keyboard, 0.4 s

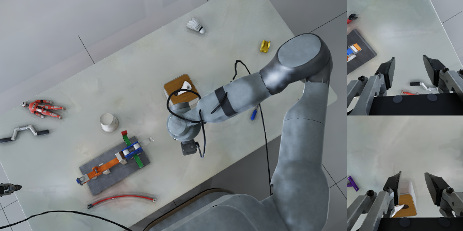R 39 1189 233, 1 99 14, -97 4 -26, 39. L -561 1176 37, 21 97 12, -98 21 0, 44. Camera 1365, 0 97 24, 100 0 0

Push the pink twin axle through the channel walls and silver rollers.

R> d46 f3 w10 i2 e4
